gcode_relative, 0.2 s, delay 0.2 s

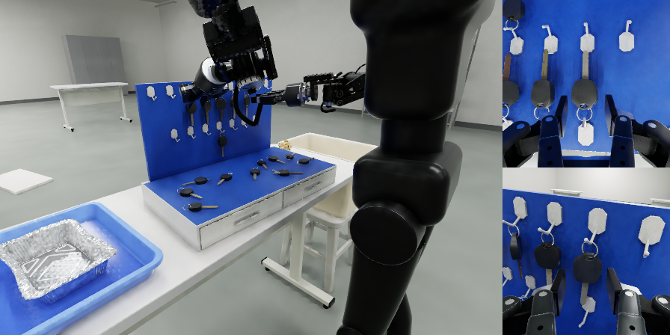R 469 -91 289, 94 32 -13, 33 -94 7, 42. L 484 153 297, 81 -17 -56, 20 98 -2, 41. Camera -186 624 410, 64 -67 -36, -72 -69 0

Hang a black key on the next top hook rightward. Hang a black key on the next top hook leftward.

T1 G91 G1 X-5.4 Y-3.8 Z-7.5 A-5.3 B3.4 C4.0 S57.7
T2 G91 G1 X-3.3 Y6.7 Z-8.5 A-0.4 B2.1 C0.7 S56.1
